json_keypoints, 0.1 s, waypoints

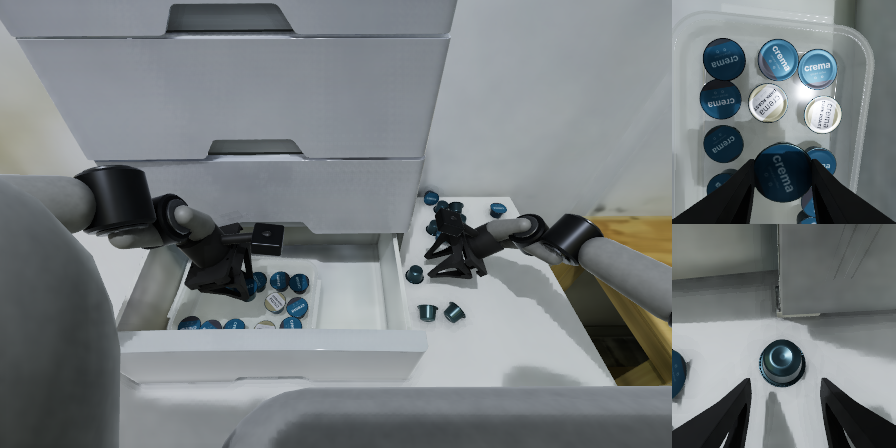R 478 -139 43, 4 72 -70, 100 -5 1, 43. L 370 208 131, 1 -31 -95, -100 0 0, 36. Base. Camera 64 61 589, 70 0 -72, 0 -100 0
{"right": {"points": [473.0, -225.1, 126.4, 446.5, -137.5, 42.6, 509.8, -140.6, 43.2]}, "left": {"points": [369.5, 245.7, 245.5, 342.2, 208.1, 131.3, 398.0, 208.4, 131.6]}, "base": [0.0, 0.0, 0.000]}

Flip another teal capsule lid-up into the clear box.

{"right": {"points": [472.2, -221.1, 121.4, 445.4, -132.9, 37.9, 510.3, -136.5, 38.6]}, "left": {"points": [370.9, 246.0, 235.5, 345.3, 208.4, 121.4, 397.4, 208.8, 121.5]}}
